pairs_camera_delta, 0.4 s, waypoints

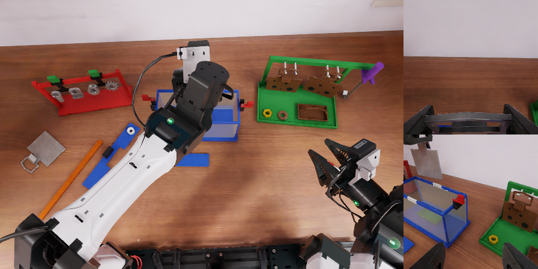R 261 32 569, -51 -71 49, 85 -49 18, 43. L -8 -153 610, 1 -69 72, 100 -5 -6, 54. Camera 797, 0 -35 -94

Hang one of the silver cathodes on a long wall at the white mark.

R: position x=+0 y=+0 z=+0 grip=+1 | L: position x=-1 y=+0 z=+28 rotation rx=+1.0 ry=-3.1 rz=+3.9 grip=-41
